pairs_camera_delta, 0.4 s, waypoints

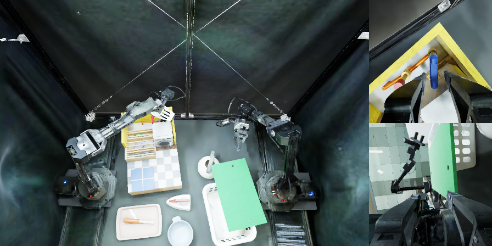R 273 126 1138, -24 92 -31, 2 32 95, 36. L -109 -29 1177, 15 20 97, 86 45 -23, 25. Camera 1244, 0 -44 -90

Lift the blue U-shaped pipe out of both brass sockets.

R: position x=+0 y=+0 z=+0 rotation rx=+0.0 ry=+0.0 rz=-0.1 grip=-1 | L: position x=+0 y=+2 z=+7 rotation rx=-0.7 ry=-0.8 rz=-0.1 grip=+1
